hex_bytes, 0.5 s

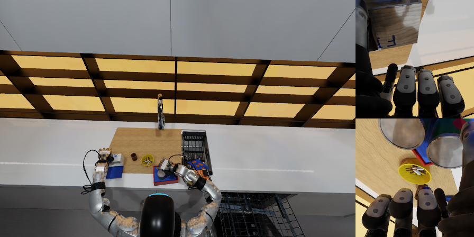R -62 837 379, -15 99 8, 85 17 -51, 64, tips -12 -56 143, -13 -137 145, 3 -82 91, 19 -84 92, 32 -91 84. L -426 852 476, -4 97 24, -25 -25 94, 65, tips -10 62 141, -9 144 141, 6 89 85, 19 95 85, 32 100 78. Camera 963, 2 71 71, 100 -3 0

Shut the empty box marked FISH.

80080080080080080025680080080080080080080080080080080080080080080085E8188887EE81B7902AA800800800800800800800800800800800800800800800
